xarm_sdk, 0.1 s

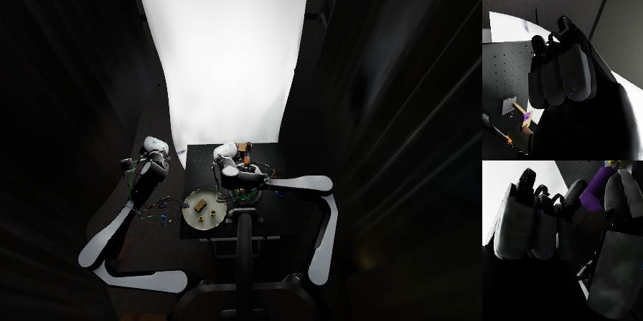R 449 53 195, 5 28 -96, -100 -5 -6, 22, tips 41 94 67, 43 50 76, 23 76 1, 39 72 -12, 53 71 -25. L 468 363 215, 0 0 -100, 100 1 0, 94, tips 28 -133 77, 31 -13 89, 15 -76 10, 31 -76 -4, 44 -76 -15. Camera -127 35 1157, 54 -3 -84, -4 -100 1
right.set_servo_cartesian([449.2, 53.4, 195.5, -176.4, 16.1, -86.4])
right.set_gripper_position(191)
right.move_thumb(40.6, 93.9, 67.2)
right.move_index(43.3, 50.0, 75.6)
right.move_middle(23.1, 75.8, 0.5)
right.move_ring(38.7, 72.2, -11.8)
right.move_little(53.3, 71.1, -24.9)
left.set_servo_cartesian([467.9, 362.6, 215.4, 180.0, -0.1, 90.9])
left.set_gripper_position(850)
left.move_thumb(27.7, -133.2, 77.1)
left.move_index(31.3, -12.9, 88.7)
left.move_middle(14.8, -76.5, 9.9)
left.move_ring(30.5, -76.3, -3.7)
left.move_little(43.9, -76.4, -14.7)

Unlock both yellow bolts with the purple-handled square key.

right.set_servo_cartesian([449.7, 53.0, 193.5, -176.8, 15.6, -77.3])
right.set_gripper_position(0)
right.move_thumb(40.7, 94.0, 67.1)
right.move_index(43.3, 49.8, 75.7)
left.set_servo_cartesian([467.8, 362.8, 215.3, 179.9, -0.1, 90.7])
